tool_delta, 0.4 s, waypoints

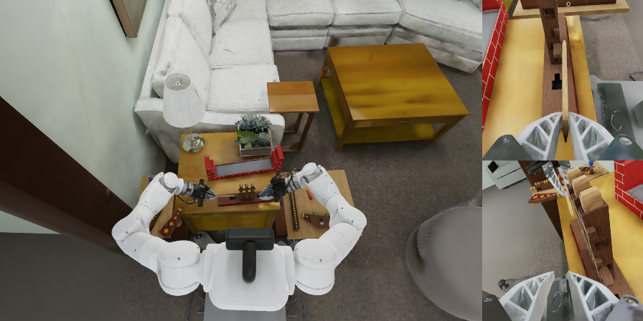R 98 1249 492, -82 56 -15, 8 36 93, 22. L -161 1286 509, 71 71 5, 3 4 -100, 5. Camera 1389, -1 87 50, 100 1 0

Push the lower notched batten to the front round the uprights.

R494529513494490478499 L475485519502500493495
